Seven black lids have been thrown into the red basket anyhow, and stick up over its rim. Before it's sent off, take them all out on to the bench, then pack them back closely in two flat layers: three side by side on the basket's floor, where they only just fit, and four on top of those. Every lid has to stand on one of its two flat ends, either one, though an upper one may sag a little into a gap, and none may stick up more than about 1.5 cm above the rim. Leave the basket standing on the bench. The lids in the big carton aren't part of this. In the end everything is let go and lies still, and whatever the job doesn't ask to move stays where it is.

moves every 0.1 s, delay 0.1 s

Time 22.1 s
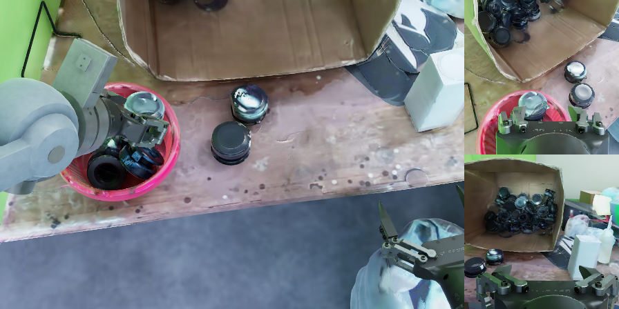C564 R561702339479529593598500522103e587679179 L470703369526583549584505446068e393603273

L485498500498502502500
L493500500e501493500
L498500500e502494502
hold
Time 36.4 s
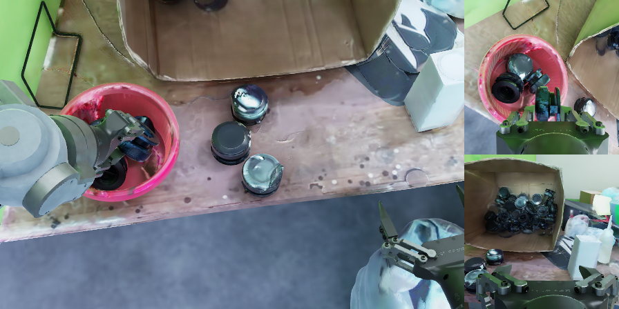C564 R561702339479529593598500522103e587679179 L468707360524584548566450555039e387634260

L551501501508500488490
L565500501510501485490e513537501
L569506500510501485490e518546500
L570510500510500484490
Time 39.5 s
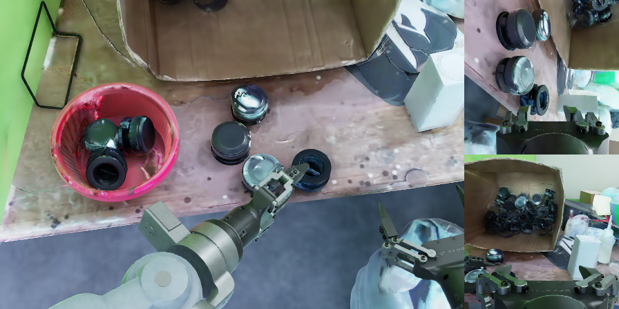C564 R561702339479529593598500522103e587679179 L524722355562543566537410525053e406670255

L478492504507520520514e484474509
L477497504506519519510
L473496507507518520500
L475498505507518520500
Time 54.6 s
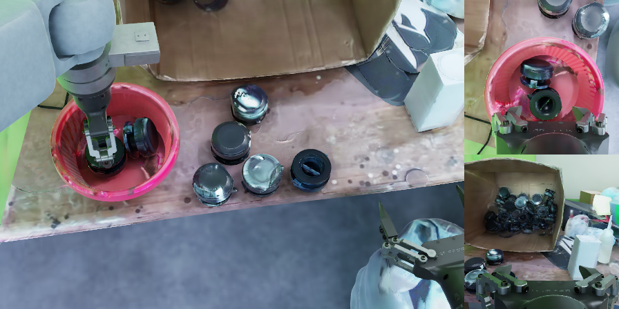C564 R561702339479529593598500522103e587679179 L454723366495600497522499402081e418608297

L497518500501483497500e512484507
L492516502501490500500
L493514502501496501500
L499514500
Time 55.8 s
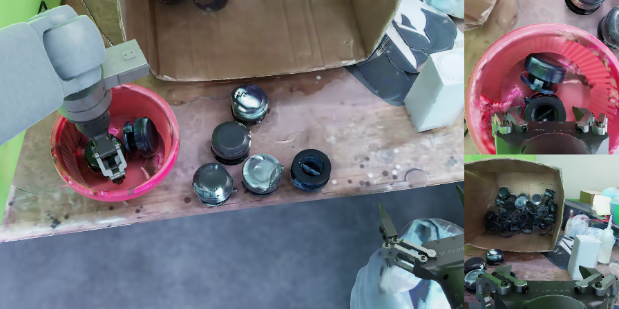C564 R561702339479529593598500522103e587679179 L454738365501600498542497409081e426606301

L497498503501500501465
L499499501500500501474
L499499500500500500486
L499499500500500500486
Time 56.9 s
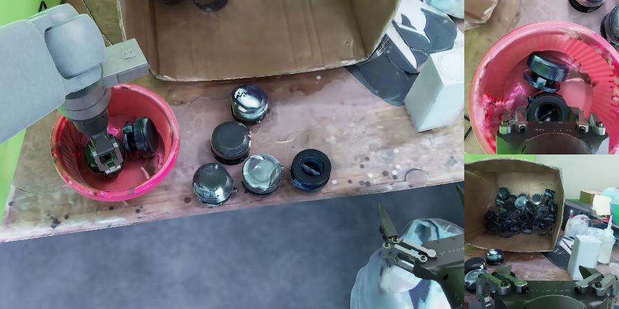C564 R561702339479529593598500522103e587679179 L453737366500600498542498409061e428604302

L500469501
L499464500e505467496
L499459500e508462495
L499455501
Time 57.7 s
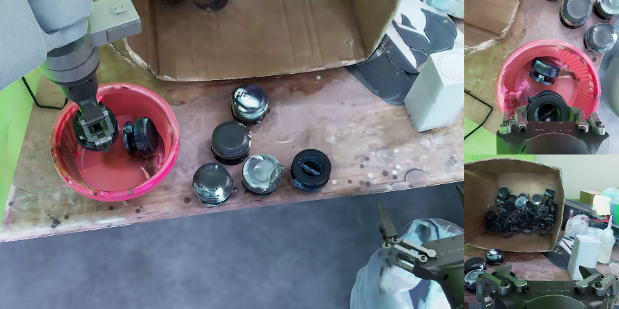C564 R561702339479529593598500522103e587679179 L454715366500600499542499409061e429587298

L499502499
hold
hold
hold
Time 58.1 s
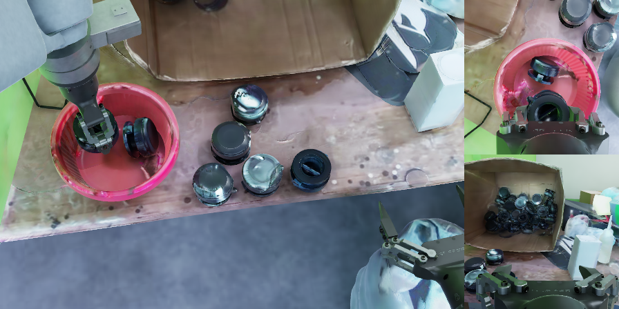C564 R561702339479529593598500522103e587679179 L453716366500600498542498409061e428587299

hold
L514498509502501497490
L528497517504503493490
L547494529506505489490
L556493535507506486490e515512511
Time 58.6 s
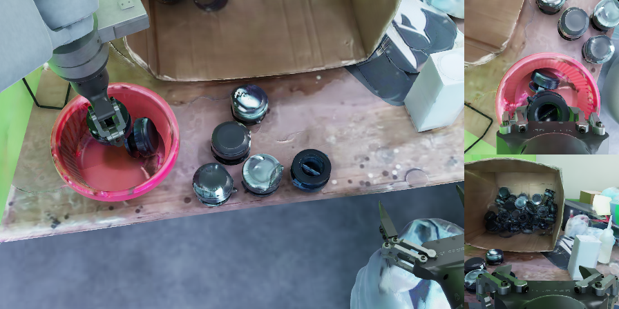C564 R561702339479529593598500522103e587679179 L461715370507600501540499408061e430589300

L560495538507506485490
L556498538507506486490
L543519528505504489490
L530538519504503493490
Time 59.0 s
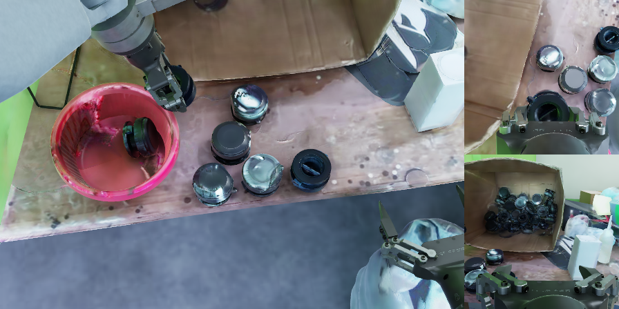C564 R561702339479529593598500522103e587679179 L484715384527596508531500405061e436597304

L513551508502501497490e505550507
L506550503e503549504
L502533502
L502519502
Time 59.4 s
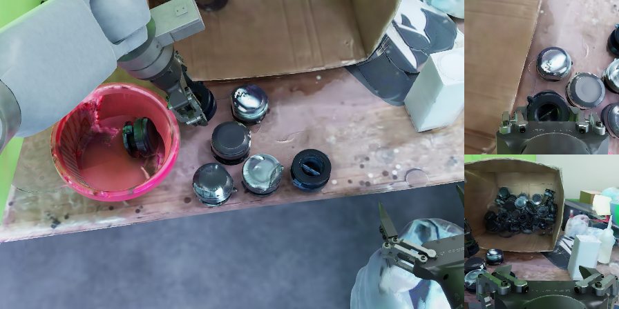C564 R561702339479529593598500522103e587679179 L489734386531595510530500405061e439613307

L503504505
L502501502
L502499501
L503499501
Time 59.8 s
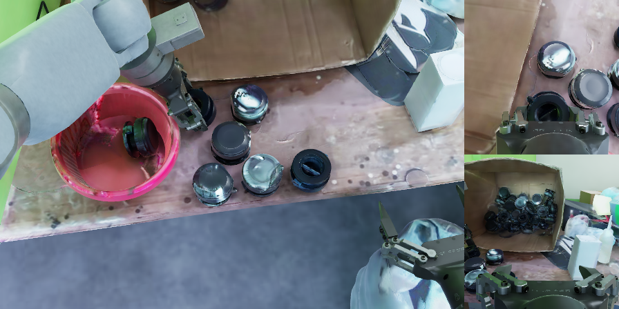C564 R561702339479529593598500522103e587679179 L489737387531594510530500405061e440617307

L503499501
L503499501
L502499500
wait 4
L500499501500500500514
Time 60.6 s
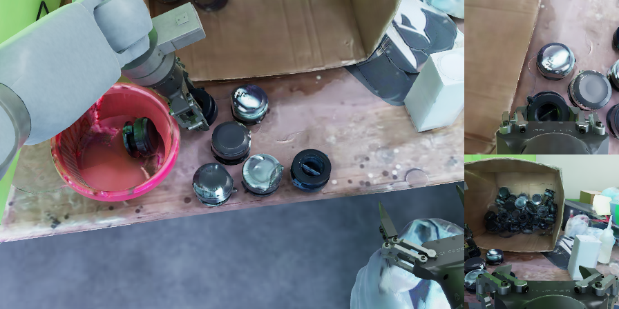C564 R561702339479529593598500522103e587679179 L490737387532594510530500405061e440617307

L500499501500500500514
L500499500500500500511
hold
hold
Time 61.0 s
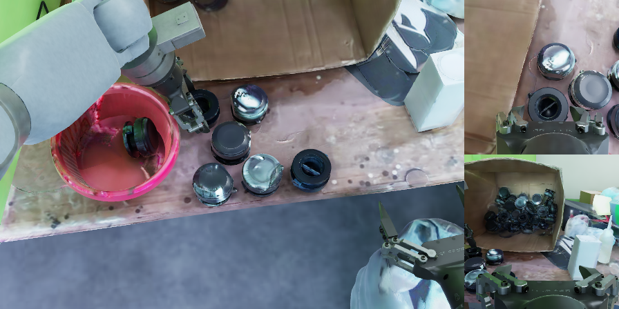C564 R561702339479529593598500522103e587679179 L490737387532594510530500405073e440617307

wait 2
L498489499
L495478499
L489463494499492498500
L486457488499484496500
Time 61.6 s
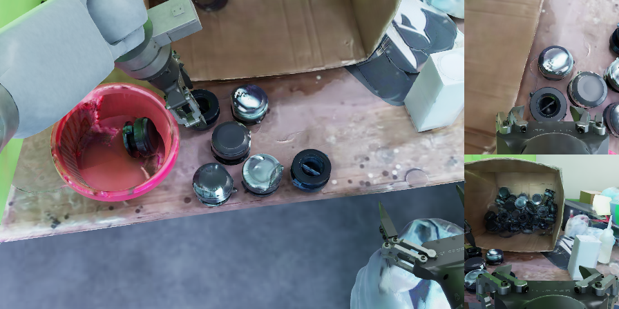C564 R561702339479529593598500522103e587679179 L488730386532594511532500405073e436612305

L485462483499479495500e452474474
L489471479498477494500
L491478477497477493500
L490479479497477493500
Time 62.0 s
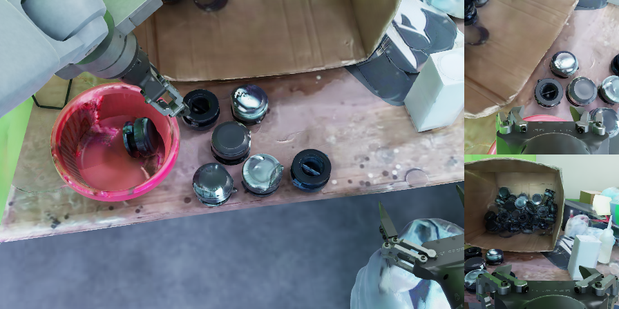C564 R561702339479529593598500522103e587679179 L480716382533592520561495421073e418603296

L489484480498477494500e472488474
L488488480498476494500e476487475
L486494479498476495489
L484499479498476495489
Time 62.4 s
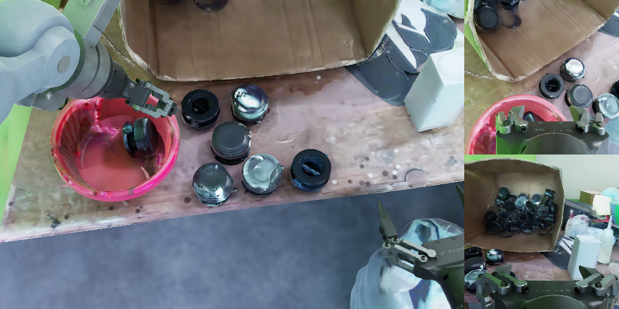C564 R561702339479529593598500522103e587679179 L473709376532590530585486449072e405600286

L488503480498477494492
L488507481498477493500e486499482
L487511480497477494500e488500484
L484512480497477496500
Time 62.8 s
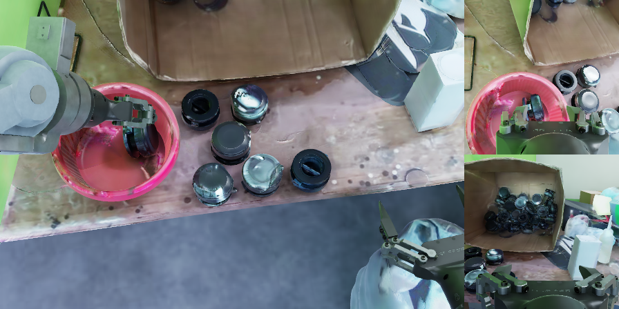C564 R561702339479529593598500522103e587679179 L466710370528588539596477483063e397601278

L490509485498483496500
L496508487499489497500
L498504494500495499500
L501503496
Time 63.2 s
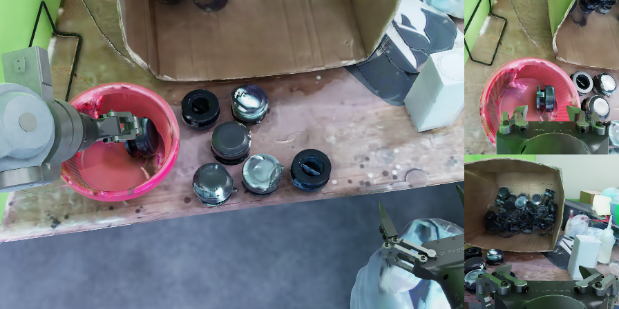C564 R561702339479529593598500522103e587679179 L462713366523587543596472505063e393602273

L500501498
L500502498
L500502498
L500501498
L500501498
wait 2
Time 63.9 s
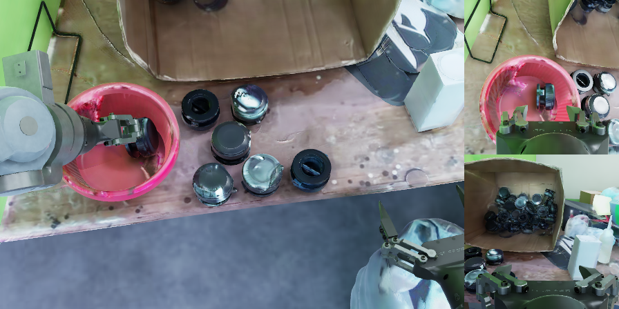C564 R561702339479529593598500522103e587679179 L462713365523587543596472506063e393603274

hold
L503514506
L506525512
L506525513
L503519512
L502515511
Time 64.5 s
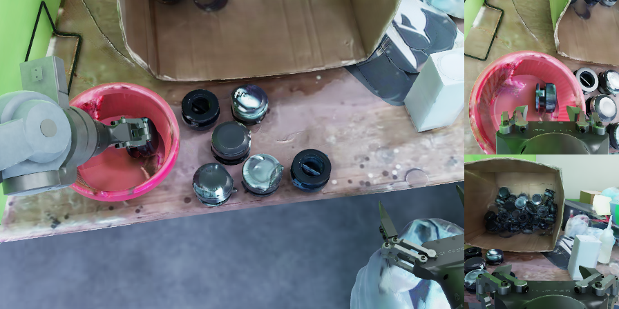C564 R561702339479529593598500522103e587679179 L464721368523588542596473505063e397606278

L503513509
L502509508
L502507507500500500500
L502503506e502508502
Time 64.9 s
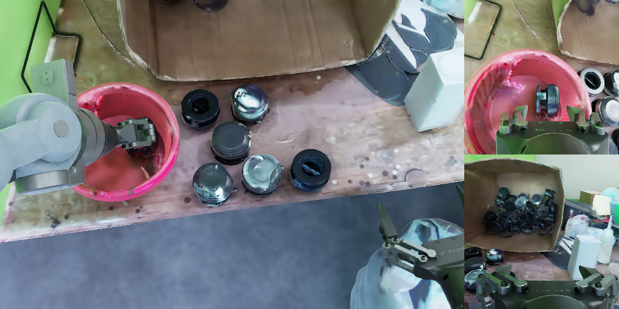C564 R561702339479529593598500522103e587679179 L465727371522588542596473506063e399609282

L502503505e501508501
L501505504
L501506504
L503505505
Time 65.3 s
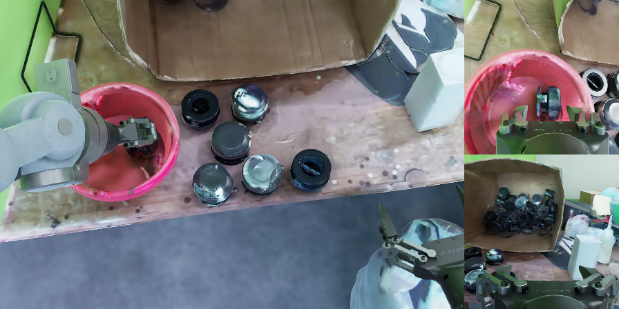C564 R561702339479529593598500522103e587679179 L465729372522588542596473506063e400611283

L502503505
L501500504501500500462
L501499503501500500462
L502499502500500500473
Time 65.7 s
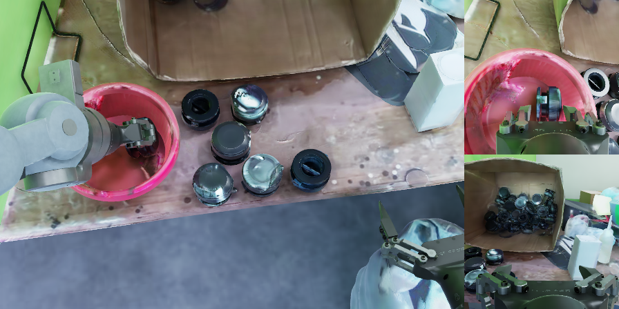C564 R561702339479529593598500522103e587679179 L466730373522588542596473506046e401612284

L502499502500500500487
L501499502500500500487
L500499501500500500487
hold
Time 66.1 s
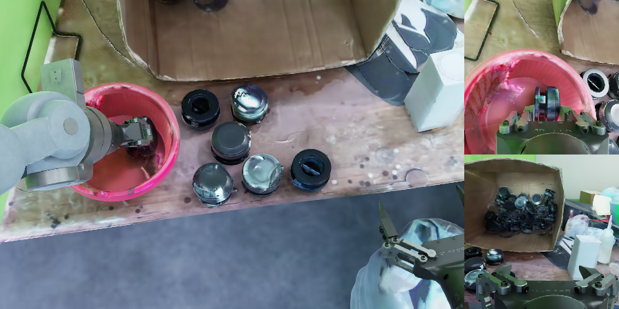C564 R561702339479529593598500522103e587679179 L466730373522588542596473506039e401612284

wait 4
L500488501
L500477501
L500466501
L501463499
L501456500e489489485
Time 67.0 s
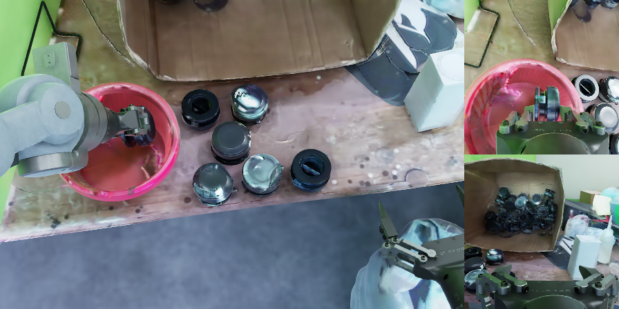C564 R561702339479529593598500522103e587679179 L466718373522588542596474506039e399607281

L502452500e489491484
L501471501
L502491500
L500503497
